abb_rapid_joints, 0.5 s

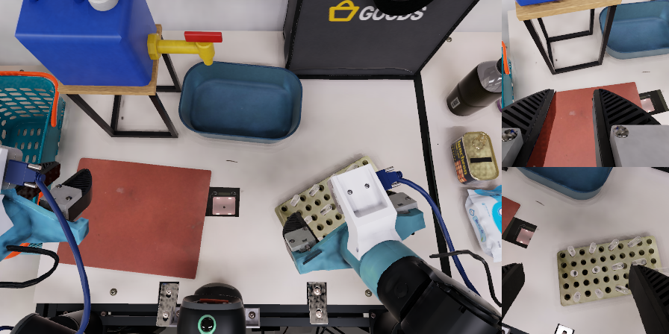R joints 56 56 -52 -22 65 42, 195 -142 345, 52 18 -83, 34 -94 1, 95. L joints -21 46 -53 5 58 -6, 232 227 388, 68 -17 -71, -24 -97 0, 32. Camera 112 -23 849, 28 0 -96, 0 -100 0
T_ROB_R: MoveAbsJ [55.6,55.5,-51.8,-21.7,64.9,42.0], vmax, fine, tool0;
T_ROB_R: g_MoveTo 95.2;
T_ROB_L: MoveAbsJ [-21.0,45.5,-52.8,4.6,58.3,-5.7], vmax, fine, tool0;
T_ROB_L: g_MoveTo 31.5;

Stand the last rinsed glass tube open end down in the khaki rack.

Stop;
